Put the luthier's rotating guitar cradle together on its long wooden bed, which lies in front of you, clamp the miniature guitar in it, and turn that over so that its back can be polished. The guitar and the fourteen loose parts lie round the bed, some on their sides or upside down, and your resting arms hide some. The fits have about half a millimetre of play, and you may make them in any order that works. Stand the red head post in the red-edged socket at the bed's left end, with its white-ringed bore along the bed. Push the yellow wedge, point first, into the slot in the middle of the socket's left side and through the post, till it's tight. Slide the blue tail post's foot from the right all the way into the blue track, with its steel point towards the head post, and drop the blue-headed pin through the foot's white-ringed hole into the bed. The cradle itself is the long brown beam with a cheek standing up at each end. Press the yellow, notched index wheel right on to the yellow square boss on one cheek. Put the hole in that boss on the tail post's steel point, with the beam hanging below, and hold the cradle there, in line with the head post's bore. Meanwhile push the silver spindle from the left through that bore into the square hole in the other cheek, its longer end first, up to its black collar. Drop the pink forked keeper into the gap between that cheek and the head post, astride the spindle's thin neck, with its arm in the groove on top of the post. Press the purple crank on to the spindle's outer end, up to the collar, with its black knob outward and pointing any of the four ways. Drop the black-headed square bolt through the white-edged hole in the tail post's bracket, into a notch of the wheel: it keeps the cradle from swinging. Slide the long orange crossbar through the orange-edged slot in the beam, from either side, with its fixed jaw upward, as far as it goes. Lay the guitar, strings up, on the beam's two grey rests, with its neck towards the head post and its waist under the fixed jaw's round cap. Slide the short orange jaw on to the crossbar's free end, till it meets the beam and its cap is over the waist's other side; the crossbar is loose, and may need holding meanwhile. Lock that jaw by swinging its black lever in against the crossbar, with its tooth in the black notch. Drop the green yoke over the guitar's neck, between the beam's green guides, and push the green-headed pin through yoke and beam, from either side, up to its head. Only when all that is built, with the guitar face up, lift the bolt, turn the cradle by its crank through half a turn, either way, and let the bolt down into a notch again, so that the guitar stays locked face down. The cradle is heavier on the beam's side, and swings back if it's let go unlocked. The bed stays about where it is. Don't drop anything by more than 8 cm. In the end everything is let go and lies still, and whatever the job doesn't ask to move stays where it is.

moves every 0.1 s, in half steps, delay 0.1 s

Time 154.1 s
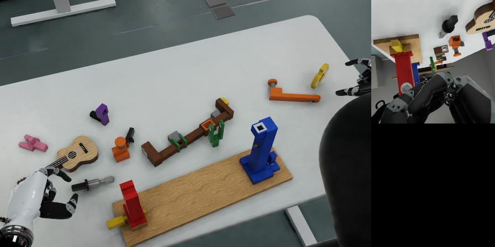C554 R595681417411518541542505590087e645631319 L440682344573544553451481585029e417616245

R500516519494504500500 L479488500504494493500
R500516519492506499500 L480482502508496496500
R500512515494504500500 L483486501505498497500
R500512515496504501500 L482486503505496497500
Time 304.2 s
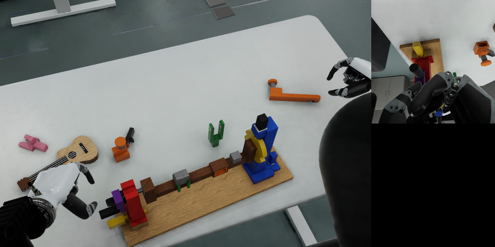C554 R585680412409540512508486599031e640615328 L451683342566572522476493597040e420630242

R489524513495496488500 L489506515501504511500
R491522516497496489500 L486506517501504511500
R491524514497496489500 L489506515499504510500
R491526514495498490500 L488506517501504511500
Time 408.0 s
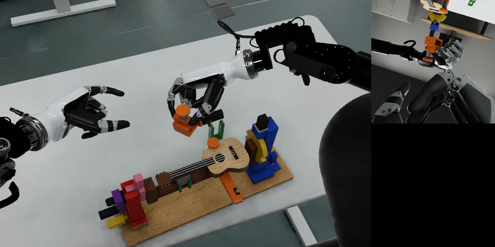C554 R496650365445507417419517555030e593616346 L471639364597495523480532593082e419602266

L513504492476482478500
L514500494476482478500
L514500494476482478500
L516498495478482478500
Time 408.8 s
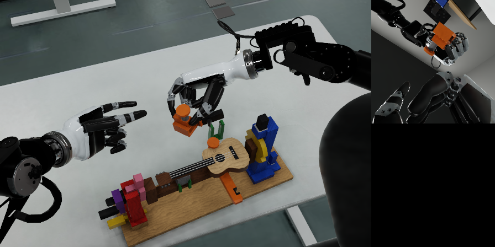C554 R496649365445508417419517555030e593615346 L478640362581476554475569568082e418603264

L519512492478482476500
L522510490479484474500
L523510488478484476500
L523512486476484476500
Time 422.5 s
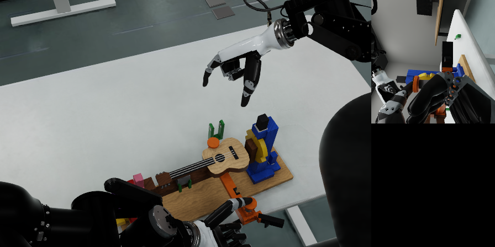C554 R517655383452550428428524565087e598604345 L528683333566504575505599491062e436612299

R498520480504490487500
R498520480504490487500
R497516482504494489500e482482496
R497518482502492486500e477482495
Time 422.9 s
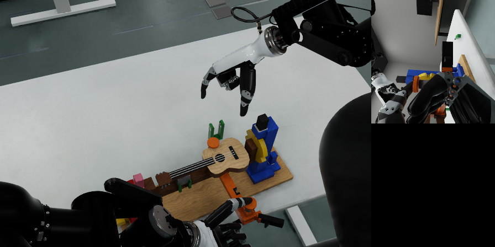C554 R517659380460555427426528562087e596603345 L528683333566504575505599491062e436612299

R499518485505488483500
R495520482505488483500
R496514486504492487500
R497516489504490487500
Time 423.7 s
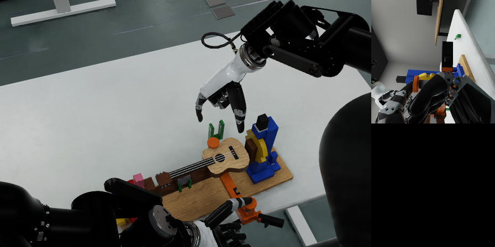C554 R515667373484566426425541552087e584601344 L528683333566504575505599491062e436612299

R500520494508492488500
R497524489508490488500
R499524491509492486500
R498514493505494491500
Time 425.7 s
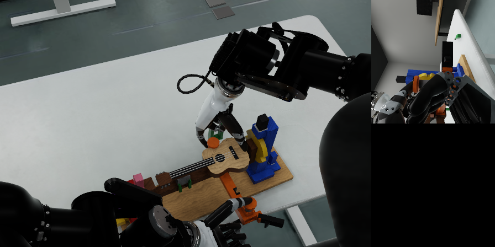C554 R519681368519573434429557542087e571603340 L528683333566504575505599491062e436612299

R506508495502498494500
R508508496502496494500
R505504497
hold
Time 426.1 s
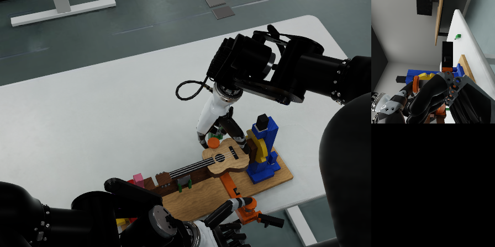C554 R520682367523572435430559540087e569603339 L528683333566504575505599491062e436612299

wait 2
L497500501
L497498501
L496498505
L495500509
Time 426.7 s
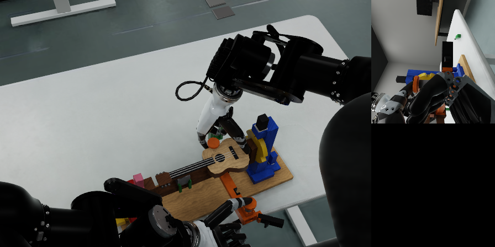C554 R520682367524572435430559540087e569603339 L528683333566504575505599491062e436612299

L494500511
L494498511
L494498511
L494498513
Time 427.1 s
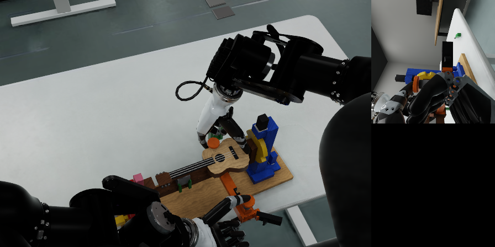C554 R520682367524572435430559540087e569603339 L528683334566504575505599490062e436612299

L494498511
L494498511
L494498511
L494498513
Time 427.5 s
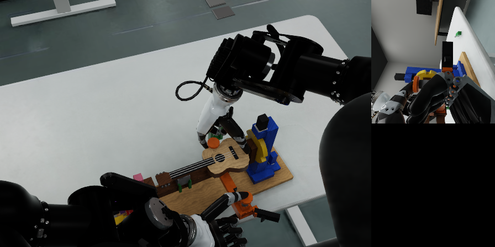C554 R520682367524572435430559540087e569603339 L527683336566504575505599490062e436611299

L494498513
L494498513
L494498511
L497498510
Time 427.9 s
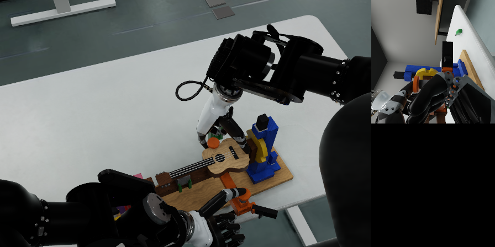C554 R520682367524572435430559540087e569603339 L526683338566504575505599490062e436611299

L497498510
L497498510
L497498510
L497498510
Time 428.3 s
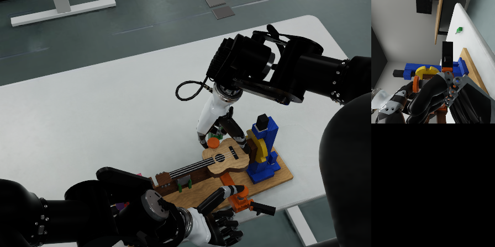C554 R520682367524572435430559540087e569603339 L525684340566504575505599490062e436611299

L496498511
L496498511
L496498511
L496498511
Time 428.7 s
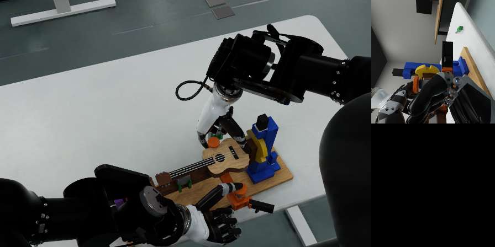C554 R520682367524573435430559541087e569603339 L525684341566504575505599490062e436611299

L500500500500500500490
hold
hold
hold
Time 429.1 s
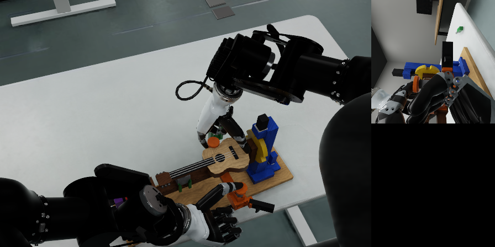C554 R520682367524573436430559541087e569603339 L525684341566504575505599490062e436611299

hold
L500500500506500500490
L501500498510500501490
L501500498
L499500502
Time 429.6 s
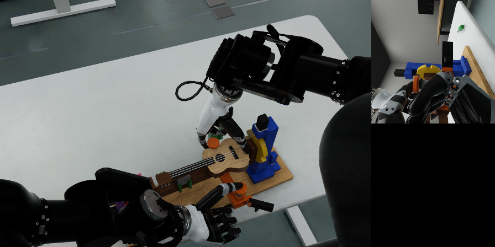C554 R520682367524572435430559540087e569603339 L525684341566501575505600494062e436611299

L496500507
L495500509
L495500509
L497500510
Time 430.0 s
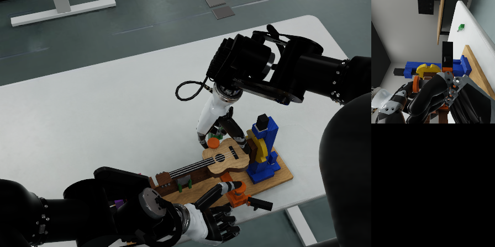C554 R520682367524572435430559540087e569603339 L524684342566501575505600494062e436611299

L497500510
L498498506
L498498506
L498498508
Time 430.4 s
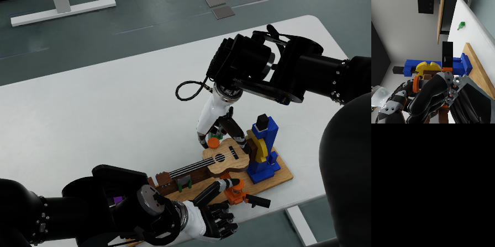C554 R520682367524572435430559540087e569603339 L523684344566501575505600494062e436611299

L497498510
L498498508
L499500508
L499500508
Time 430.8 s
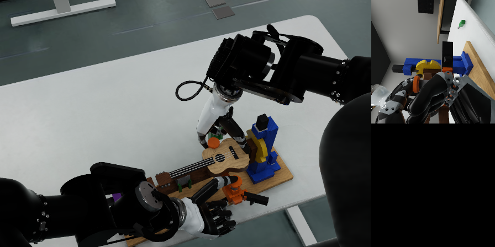C554 R520682367524572435430559540087e569603339 L523684345566501575505600494062e436611299

L499498508
L500498506
L500498506
L499498508
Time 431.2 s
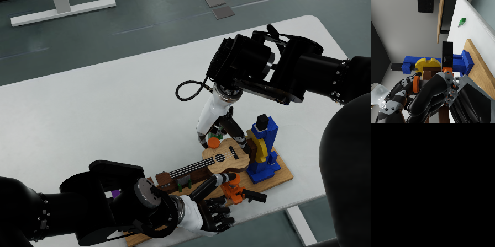C554 R520682367524572435430559540087e569603339 L522684347566501575505600494062e436611299

L499498510
L500498506
L500498506
L499498508
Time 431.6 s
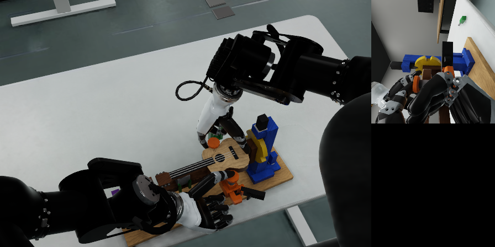C554 R520682367524572435430559540087e569603339 L521684348566501575505600494062e437611299

L497498510
L500498506
L500498506
L499498508
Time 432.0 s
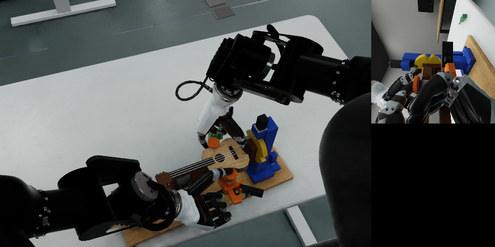C554 R520682367524572435430559540087e569603339 L521684350566501575505600494062e437611299

L499498510
L500498506
L500498506
L499498508
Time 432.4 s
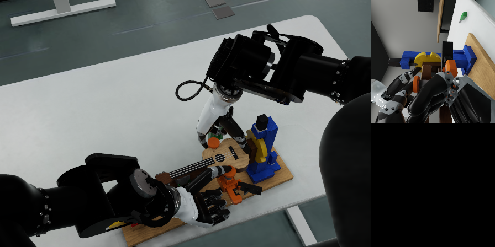C554 R520682367524572435430559540087e569603339 L520684351566501575505600494062e437611300

L499498510
L500498506
hold
hold
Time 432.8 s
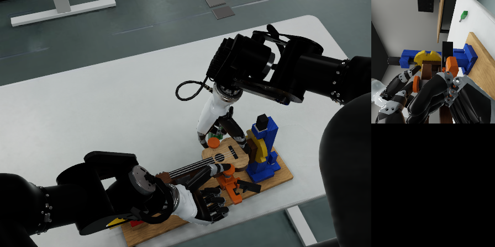C554 R520682367524572435430559541087e569603339 L520684352566501575505600494062e437611300

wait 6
R501500498 L499500502
L499500504
L499500504
L497500503
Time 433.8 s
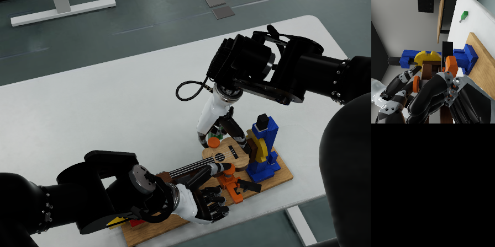C554 R520682367524573435430559541087e570603339 L520684352566501575505600494062e437611300

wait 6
R498476506502502507500
R495452515504502514500
R507422504510506522500 L497502503
R519408492515510526500
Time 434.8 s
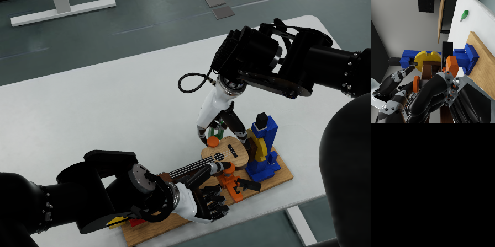C554 R519676367518575436427554542088e573599340 L520684353566501575505600494062e437611300

R535400484514514528500
R500500500500500500500
R500500500500500500500
R502504494
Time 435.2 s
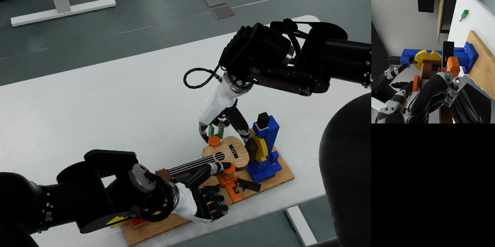C554 R520674366514577438425549545089e578595340 L520684353566501575505600494062e438611300

R502506501
R502506501
hold
hold
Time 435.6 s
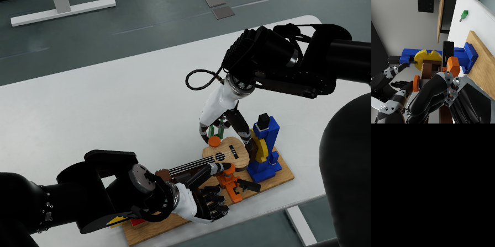C554 R520674366513577438425549545089e580595341 L520684353566501575505600494062e437611300

hold
R496502505
R491502508
R491500508
R491500510
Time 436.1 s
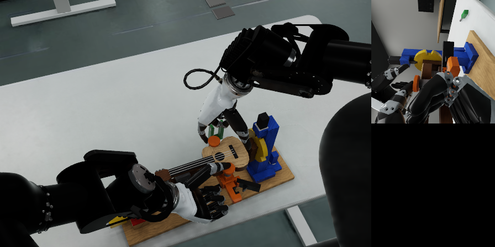C554 R519674367513577438425549545089e579595341 L520684353566501575505600494062e437611300

R490498512
R489498509
R491494508
R493492508
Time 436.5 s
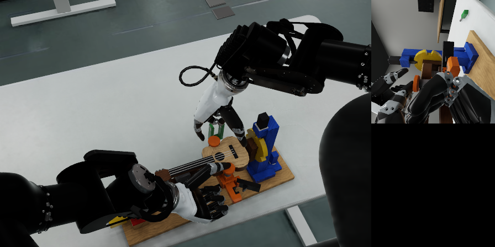C554 R517674368513577438425549545089e576596340 L520684353566501575505600494062e437611300

R493488510
R496492507
R498490506
R498486506
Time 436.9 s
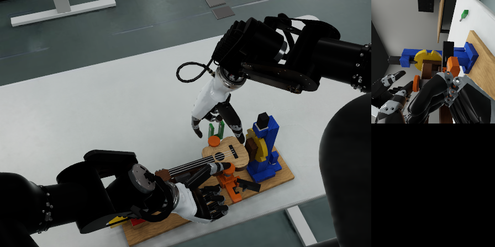C554 R516672369513577438425549545089e574596340 L520684353566501575505600494062e437611300

R498482508
R498484506
R498484506
R500488506
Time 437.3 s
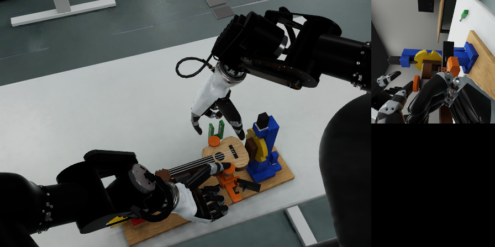C554 R516669369513577438425549545089e574596339 L520684353566501575505600494062e437611300

R500488506
R501486504
R501484504
R500482506e492486491
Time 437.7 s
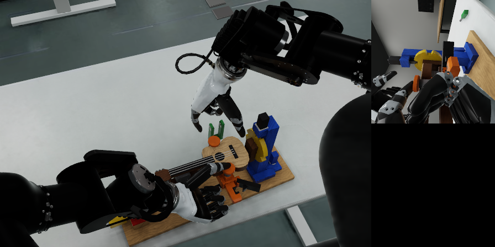C554 R516667369514577438425549544089e574595339 L520684353566501575505600494062e437611300

R500482506e492486491
R498482506
R499488504
R500494506
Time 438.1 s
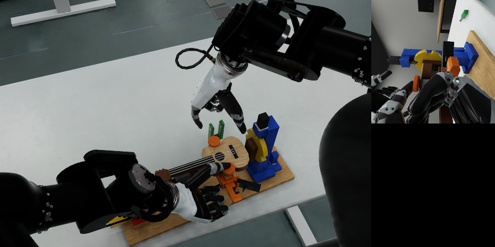C554 R516664370513577438425549545089e573593338 L520684353566501575505600494062e437611300

R501498504
hold
hold
R499498504
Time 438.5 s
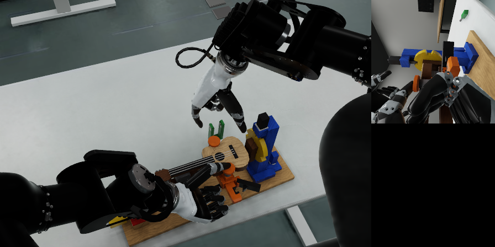C554 R516664370514577438425549545089e573593338 L520684353566501575505600494062e437611300

R499498504
hold
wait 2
R503476497501502509500
R506454495501502517500
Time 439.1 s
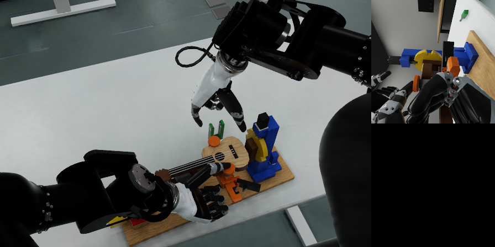C554 R516663370513578438425548545089e575592338 L520684353566501575505600494062e437611300

R524450483501504523500
R541462465502504526500
R546466462501504523500
R549474463501506523500
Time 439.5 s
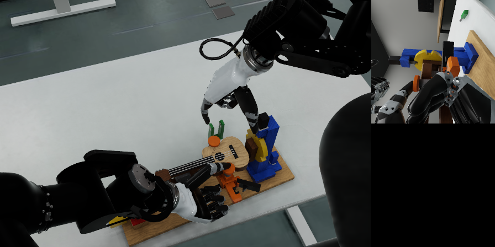C554 R521656364500579439419536547089e591584337 L520684353566501575505600494062e437611300

R554484461502506526500
R559486460502506526500
R560496463500506525500
R562510465501506523500
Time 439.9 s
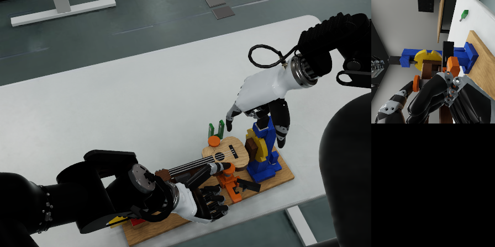C554 R533653355482578440415519550089e616582332 L520684353566501575505600494062e437611300

R560516464499506523500
R549530463496504526500
R541544465492504531500
R530540472491504522500
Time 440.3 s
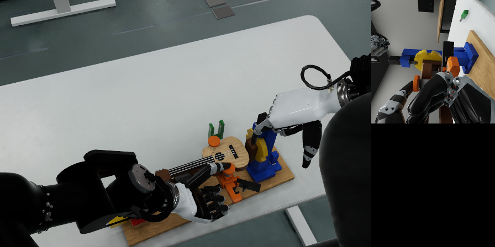C554 R542657349469574441414505551089e632588327 L520684353566501575505600494062e437611300

R523548480492508518500
R518560485495510523500
R523568482491510522500
R518570489491510520500
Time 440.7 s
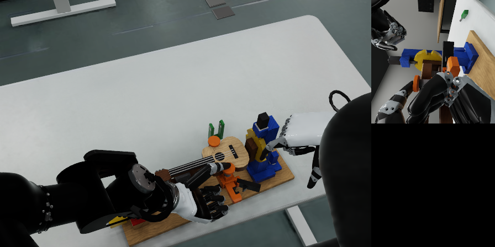C554 R546668345455566440417493555089e639596325 L520684353566501575505600494062e437611300

R515572500494510519500
R513570500495508517500
R509550499494506511500
R503540497495504509500
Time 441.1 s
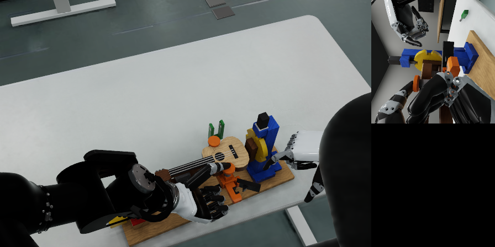C554 R549680345442557441422483560089e638604328 L520684353566501575505600494062e437611300

R497534501498504512500
R496534499497502510500
R496528499498502508500e504542501
R496522499498502508500e510540495
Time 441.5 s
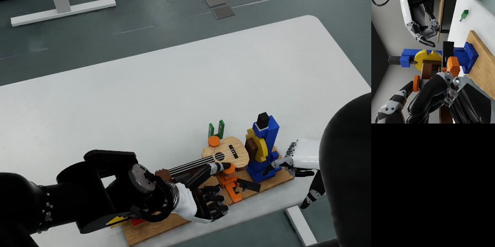C554 R548686346437552442425478562089e636610331 L520684353566501575505600494062e437611300

R504524499496504505500
R502518501498502506500
R497514501
R497516501499502504500
